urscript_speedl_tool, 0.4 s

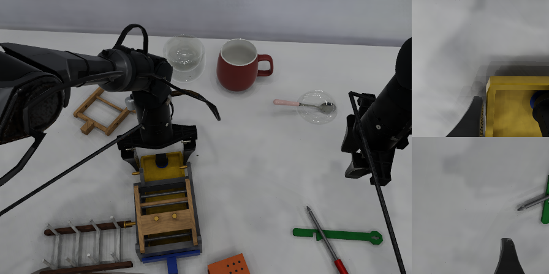R 232 539 298, -10 99 0, -8 0 -100, 40. L -87 671 370, 2 99 -17, 99 1 16, 84. Camera 694, 0 84 54, 100 0 0

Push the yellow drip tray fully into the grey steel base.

speedl(in_tool([0.000, 0.000, 0.000, 0.00, 0.00, 0.00]), a=5) # right
rq_move(152) # right
speedl(in_tool([0.031, 0.024, -0.007, -0.09, -0.03, -0.50]), a=5) # left
rq_move(145) # left
